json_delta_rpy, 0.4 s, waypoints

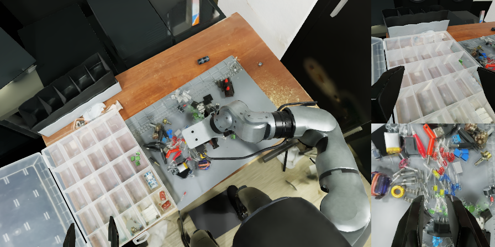R 300 -30 62, 16 40 -90, 99 -6 15, 23. L 221 288 155, 91 -34 -25, -34 -94 6, 82. Camera 161 79 748, 26 -13 -96, -49 -87 -1

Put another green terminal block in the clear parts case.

{"right": {"position": {"x": -32.2, "y": -141.5, "z": -13.1}, "rotation": {"roll": 6.6, "pitch": 8.5, "yaw": 15.6}, "grip": 0.29}, "left": {"position": {"x": 0.0, "y": 0.0, "z": 0.1}}}
